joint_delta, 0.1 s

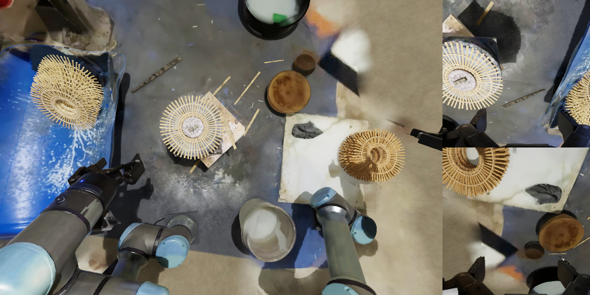R joints 44 -127 111 -96 -72 -41, 372 -456 417, 48 -3 -88, 3 100 -2, 88. L joints 73 -127 111 -103 -83 -15, 368 444 429, 49 -2 -87, 0 100 -2, 88. Camera 351 196 928, 5 -5 -100, -9 -99 5

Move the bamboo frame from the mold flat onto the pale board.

R514519486507509502500
